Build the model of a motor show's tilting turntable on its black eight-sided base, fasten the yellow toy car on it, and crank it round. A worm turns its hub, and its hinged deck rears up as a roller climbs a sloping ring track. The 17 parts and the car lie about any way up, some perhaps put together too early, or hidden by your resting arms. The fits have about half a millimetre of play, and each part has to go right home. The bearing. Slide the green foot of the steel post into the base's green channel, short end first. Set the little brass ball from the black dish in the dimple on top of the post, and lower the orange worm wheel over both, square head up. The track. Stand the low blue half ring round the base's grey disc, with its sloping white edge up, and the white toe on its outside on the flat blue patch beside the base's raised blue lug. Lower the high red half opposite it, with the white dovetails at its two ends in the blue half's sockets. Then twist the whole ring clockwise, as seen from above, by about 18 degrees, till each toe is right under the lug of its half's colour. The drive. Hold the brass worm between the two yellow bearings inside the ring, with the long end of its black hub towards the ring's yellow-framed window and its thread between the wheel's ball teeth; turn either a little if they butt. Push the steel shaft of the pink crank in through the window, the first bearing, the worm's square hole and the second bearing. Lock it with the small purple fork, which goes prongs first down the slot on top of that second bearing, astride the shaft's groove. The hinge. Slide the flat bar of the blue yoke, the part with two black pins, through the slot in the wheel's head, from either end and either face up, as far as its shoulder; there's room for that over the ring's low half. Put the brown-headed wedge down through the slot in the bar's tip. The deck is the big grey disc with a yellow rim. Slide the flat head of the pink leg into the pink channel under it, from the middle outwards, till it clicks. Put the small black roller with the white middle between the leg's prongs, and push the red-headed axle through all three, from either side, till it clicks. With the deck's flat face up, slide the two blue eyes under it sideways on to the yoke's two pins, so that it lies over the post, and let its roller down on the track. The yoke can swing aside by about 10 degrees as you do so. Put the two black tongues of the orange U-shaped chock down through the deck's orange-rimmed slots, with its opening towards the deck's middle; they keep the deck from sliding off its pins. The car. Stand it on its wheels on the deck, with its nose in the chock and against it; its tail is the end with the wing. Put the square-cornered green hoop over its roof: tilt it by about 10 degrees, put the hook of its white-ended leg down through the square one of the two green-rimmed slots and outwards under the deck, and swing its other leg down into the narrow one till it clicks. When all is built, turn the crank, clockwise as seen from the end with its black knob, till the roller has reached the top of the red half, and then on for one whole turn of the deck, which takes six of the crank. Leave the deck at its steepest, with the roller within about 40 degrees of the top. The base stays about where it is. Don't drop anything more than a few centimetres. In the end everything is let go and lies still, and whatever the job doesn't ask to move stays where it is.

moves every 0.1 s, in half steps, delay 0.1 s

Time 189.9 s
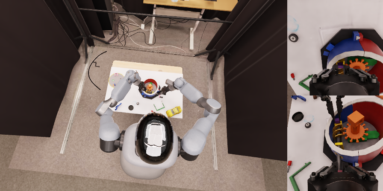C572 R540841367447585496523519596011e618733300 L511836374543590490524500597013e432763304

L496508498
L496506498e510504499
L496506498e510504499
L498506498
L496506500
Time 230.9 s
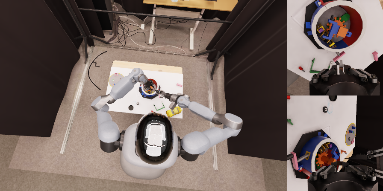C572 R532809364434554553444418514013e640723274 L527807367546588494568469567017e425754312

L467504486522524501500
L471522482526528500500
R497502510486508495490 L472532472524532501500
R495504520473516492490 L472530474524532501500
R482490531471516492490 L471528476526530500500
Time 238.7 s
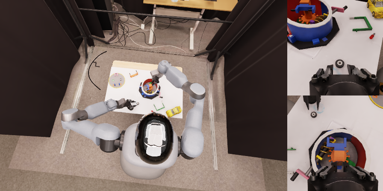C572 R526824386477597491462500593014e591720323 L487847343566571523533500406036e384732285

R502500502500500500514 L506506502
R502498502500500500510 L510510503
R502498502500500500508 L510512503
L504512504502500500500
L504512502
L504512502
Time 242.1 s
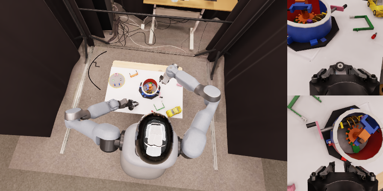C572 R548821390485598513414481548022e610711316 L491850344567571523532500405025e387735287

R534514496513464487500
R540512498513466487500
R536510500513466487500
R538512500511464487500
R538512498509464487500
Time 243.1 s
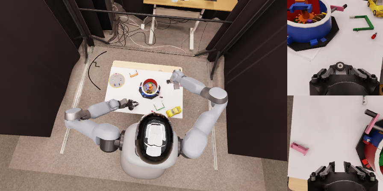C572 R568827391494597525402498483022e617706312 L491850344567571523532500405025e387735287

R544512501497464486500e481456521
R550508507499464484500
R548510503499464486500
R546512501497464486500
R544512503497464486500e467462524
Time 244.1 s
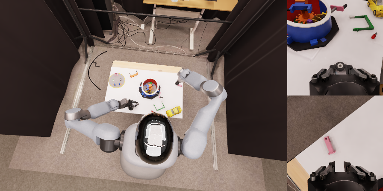C572 R589832392498598517436512424022e608694319 L491850344567571523532500405025e387735287

R547508507492464494500
R542510504492468496500
R530510500494478496500
R520516501496488498500
R508522500496492500500
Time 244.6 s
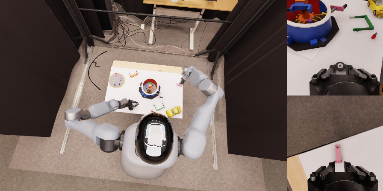C572 R598834394497599511458509410022e603696322 L491850344567571523532500405025e387735287

R508524498496494498500
R508518498
R504514498498494500500
R506516496498494500500
R506516496
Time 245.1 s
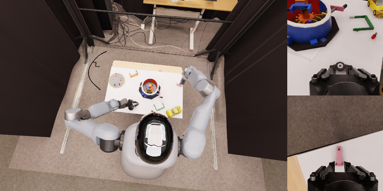C572 R600837394497600509462507408022e601700323 L491850344567571523532500405025e387735287

R504516496498496498500
R502510496
R500506496
R502504494
R502504494
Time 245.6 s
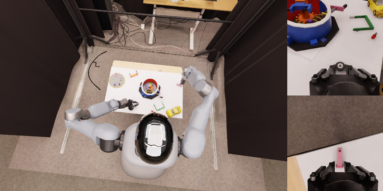C572 R600839394497600509464507407022e600702323 L491850344567571523532500405025e387735287

R500504494
R500504494
R500504494
R500504494
R500504494
R500504496
R500504498
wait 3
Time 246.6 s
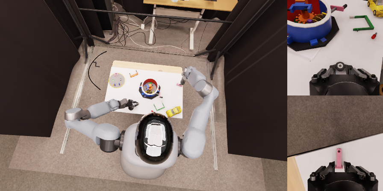C572 R600840394497600508464507407022e600703323 L491850344567571523532500405025e387735287

hold
R500518500
R498532500
R498534498
R498524504
R498518506
R496516504
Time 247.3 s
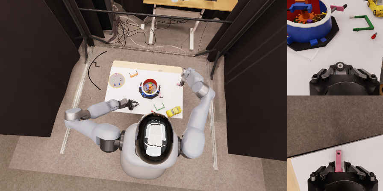C572 R600846394498600508465506407022e598708323 L491851344567571523532500405025e387735287

R496514502
R498512504
R498506504
R498506502
R496508504
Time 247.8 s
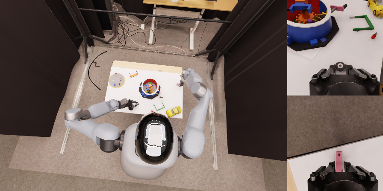C572 R600849394498600508465507407022e596712323 L491851344567571523532500405025e387735287

R496512502
R496508502
hold
R498500500500500502484e508504496
R496500500500500502484e508504496
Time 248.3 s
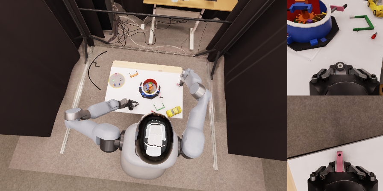C572 R600850395498600508465507407020e596714323 L491851344567571523532500405025e387735287

R500500500500500500490
R500500500500500500494
R500500500500502500494
R500500500500502500494
hold
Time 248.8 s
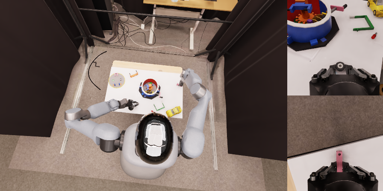C572 R600850394497600508465506407014e597714323 L491851344567571523532500405025e387735287

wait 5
R500474498
R498450496500502500490
R485444489500518500490
R469460476500532500490
R454472461498536502490
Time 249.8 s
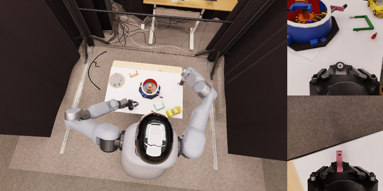C572 R599843393499600509455507411014e601705322 L491851344567571523532500405025e387735287

R452470461498536502490
R456470464498536502490
R454474465498536502490
R456480466498538502490
R456484466498538502490e506478498
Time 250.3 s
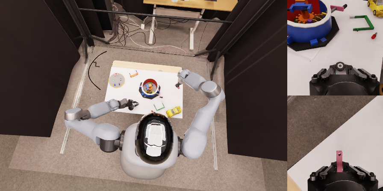C572 R589836384501600507427506432014e608698319 L491851344567571523532500405025e387735287

R458490466498536500490e498478502
R464492466498534498490
R460496464500536500490
R460500464500538500490e494488504
R458502460498536502490e483482511
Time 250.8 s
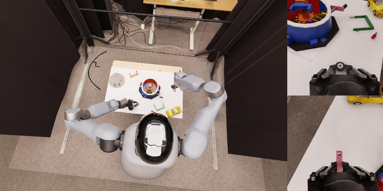C572 R580835376503600506408505462014e610696318 L491851344567571523532500405025e387735287

R464496470498536500490
R468496470500538498490
R460498468500536500490
R456500464498536500490
R460500466498538500490e492500504
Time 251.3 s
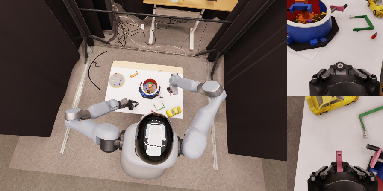C572 R571834368505600503400505497014e608694319 L491851344567571523532500405025e387735287

R460498466500536500490
R462496466500536500490
R460496466500538500490
R460498466498538500490
R460498464498536500490
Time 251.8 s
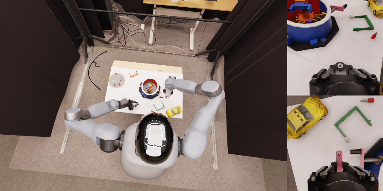C572 R561834359506600500405506532014e607696320 L491851344567571523532500405025e387735287

R460496468500536500490e508522494
R460496466500538500490e510526493
R460498462498540502490
R462500464498538502490 L506478498
R464500466498538500490 L510454493
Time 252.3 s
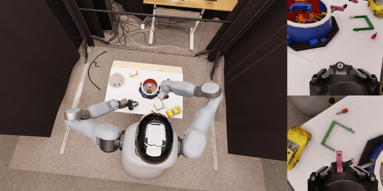C572 R552833351506600498422506563014e608700319 L490850344566571523532500405025e387735287

R466502470498534500490 L541446488
R468502474500528500490 L569452480
R475504477500524500490 L575462474500502494490
R473504476500524500490 L574462472
R471504478500526500490 L572464472e510524495
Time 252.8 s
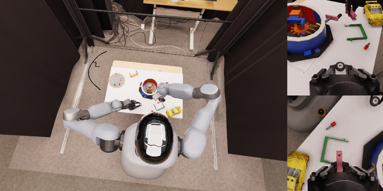C572 R545834345505600495443507582014e608705319 L499842340565572523533500405025e386734286

R471502478500524502490 L574462472e512526493
R473502480500524502490e504526494 L570466472
R477504479500524500490 L563468476
R479504481498520500490 L559470479
R483502487500514500490 L549474481
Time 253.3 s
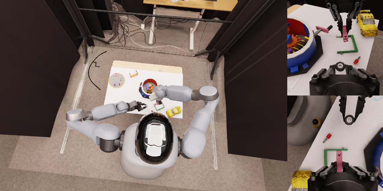C572 R539834339504600494463507592014e608711318 L512836335566572523532500405025e389738287

R490500497500508500490 L533482488
R496500496 L530488496
Re492484508 L528492502
Re491480511 L530490504
R502500508 L524490507
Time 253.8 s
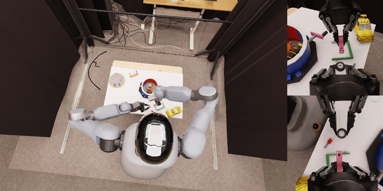C572 R537835337503600492468508594014e607712318 L519834333566572522532500405025e391741288

R502500506 L522490507
R502500504 L520492505
Re492480508 L520492507
R502500504e489476511 L520492507
R502498508 L520490507
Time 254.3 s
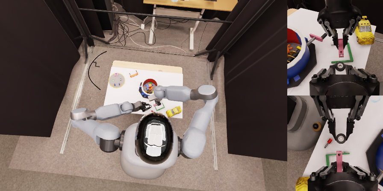C572 R537835337503600492468508594014e606709319 L522834333566572522532500405025e393743289

R502498504 L514490503
R502498504 L512490503
R502498504 L510492503
L510492503
L510492501
L510492501
L510492501
L510492501
L510492501
L506492502
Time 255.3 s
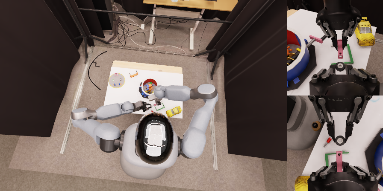C572 R537834338503600493467508594014e605707320 L523834334566571522532500405025e394744290

L504494502
L504496502
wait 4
L506498500
L510500499
L512500501
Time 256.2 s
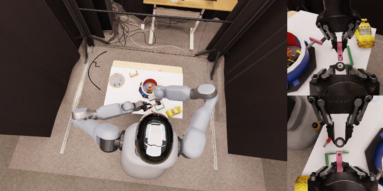C572 R537834338503600493467508594014e605707320 L525833334567571523532500405025e395744290

L510500503
L508502506
L508502504
L506502504
L508500504
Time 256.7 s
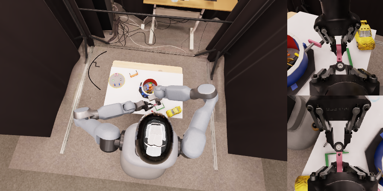C572 R537834338503600493467508594014e605707320 L527833334567571522532500405025e396746291

L510500505
L510500505
R494500498 L500500500
R492500498 L500500500
R492498498
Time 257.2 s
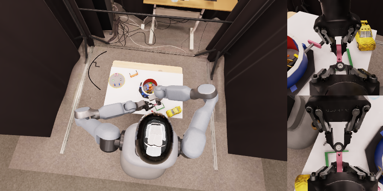C572 R538835338504600494468507594014e605707320 L528833335567571522532500405025e397747292

R494498496
R494500496
R494500496 L502498500
R494498496 L502496500
R494498496 L506496502
R494500496 L512498503
R494500496 L512498503
R492498496 L500500500
R490498495 L500500500
R490498495 L500500500
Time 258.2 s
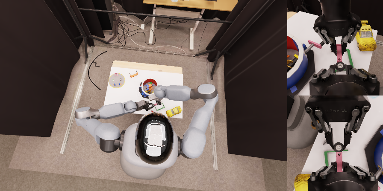C572 R538835339504600494468507595014e605707320 L529833335567571523532500405025e398747292

R490498495 L498498498
R490498495 L496498498
R490498495
R492498492
R494498492
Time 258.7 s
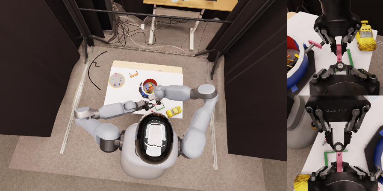C572 R538835339504600494468507594014e605707320 L528833335567571523532500405025e397747292

R494500494 L502498496
R494500494 L506498496
R494500494 L510498497
R494500494 L514498499
R492498496 L500500500
R490498497 L500500500
R490498495 L498500500
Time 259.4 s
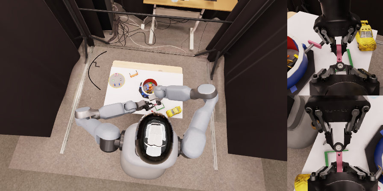C572 R538835339504600494468507595014e605707320 L529833335567571523532500405025e398747292

R492498494 L498498498
R492498494 L498498498
R492498496 L496498496
R492500496 L496498496
R494500496 L498498496
R496500496
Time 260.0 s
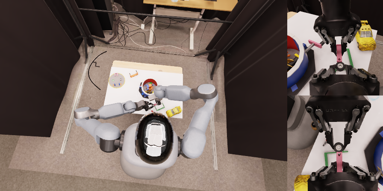C572 R538835339504600494468507594014e605707320 L528833335567571523532500405025e397746291

R498500496
R498500496
L496500498
L494500498
L492500498
L490502499
L492502498
L494502498
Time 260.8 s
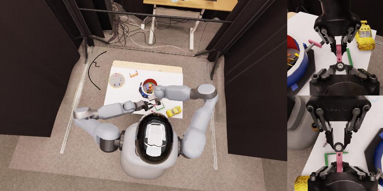C572 R537834338503600493467507594014e605707320 L527833335567570522532500405025e396746291

L494504500
L494502500
L494502500
L494502500
L494502500
L494502500
L496502502
L496502502
L496502502
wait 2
R498498504
R498498504
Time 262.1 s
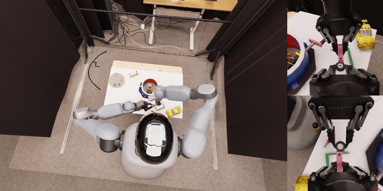C572 R537835338503600493467508594014e605708320 L526833335567571523532500405025e396745291

R498498504
R498498504
R498498504
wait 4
L502502498
L504502498498500502490
L506502498
L510498501
L508498506
L510498505
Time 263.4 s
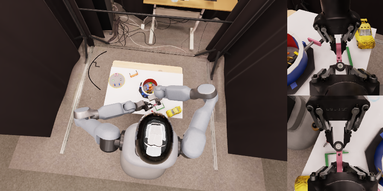C572 R537835338503600493467508594014e605707320 L527834334566572522532499405025e397746291

L512496505e507496518
L500500500
R498500496 L500500500500500500490
R498500496
hold
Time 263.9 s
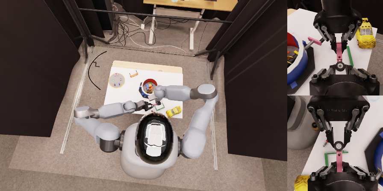C572 R537834338503600493467507594014e605707320 L527835334566572522532499405025e397745293

L504496502
L504496502
R500500500504500502490 L502494502
R500500500508500504490 L500490502502504498490
R498500498508500504490 L498490500
R496502496508500504490e506488498 L494492500
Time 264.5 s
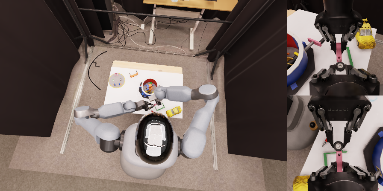C572 R537834339502600497468504595014e607707319 L527833335566572521531499405025e397745293

Re496482504 L496494498
L500494498
hold
Le498490508
Le498492508
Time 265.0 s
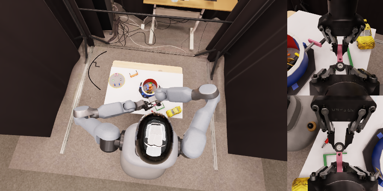C572 R536834338500600500467500595014e607706319 L527833335566572521531499405025e396744293

hold
hold
hold
hold
hold
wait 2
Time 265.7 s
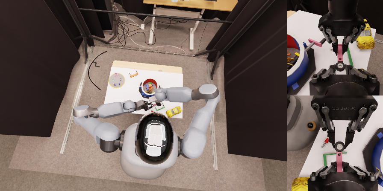C572 R537835338501600500467500595014e607706319 L527832335566572521531499405025e396743294

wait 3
L500504500
L502504500
L502506500
L504504500
L506504498
L506504498
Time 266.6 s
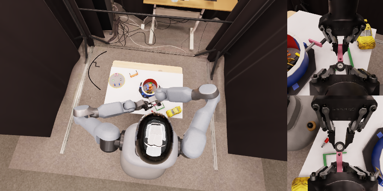C572 R537835338501600500468500595014e607706319 L527833335566572521531499405025e396743295

L506502498e505496512
L502502498e503494512
hold
hold
hold
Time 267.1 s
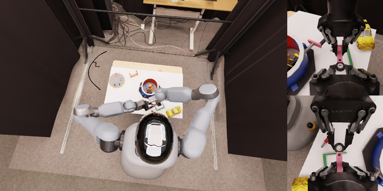C572 R537835338501600500468500595014e607706319 L527833335567572521531499405025e397743296

L504502500
L506502502
L510502503
L510502503
L506502504
L506502504
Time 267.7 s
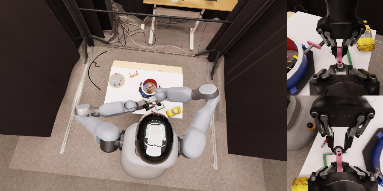C572 R537835338501600500467500595014e607706319 L529833335567571521531499405025e398744297

L508502506
L510502503
L506502506e507496516
L502502504e505494514
hold
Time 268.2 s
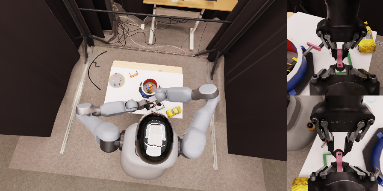C572 R537835338501600500467500595014e607706319 L531833336567572521531499405025e400744298

hold
hold
L500502498500502500514
L500502498500502500512
L500502500500500500510
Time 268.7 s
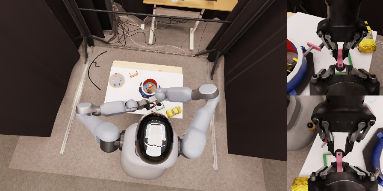C572 R537835338501600500467500595014e607706319 L531833336567572521530499405030e400744299

hold
hold
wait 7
L482498493
L461496486
L453502483500512502500
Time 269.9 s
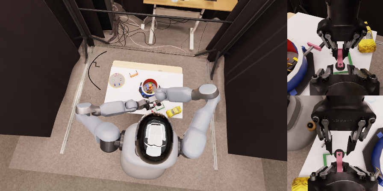C572 R537835338501600500467500595014e607706319 L529833336567571521531500405036e399743299

L463506478500524502500
L471508492502530502500
L474514498502532502500
L478516499500534504488
L478516499500534504488
